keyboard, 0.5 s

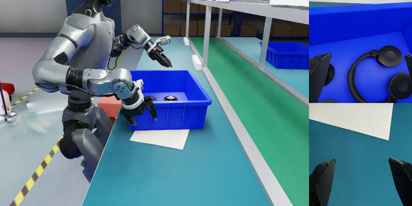R -28 345 707, 34 84 43, 94 -30 -14, 59. L 61 273 1105, 70 64 -33, -24 -23 -94, 82. Camera 467, 0 38 93, 100 0 0

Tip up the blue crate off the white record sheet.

R> d5 f7 w6 k5 q8 l1 x1 L> d8 f8 s25 k1 q2 j2
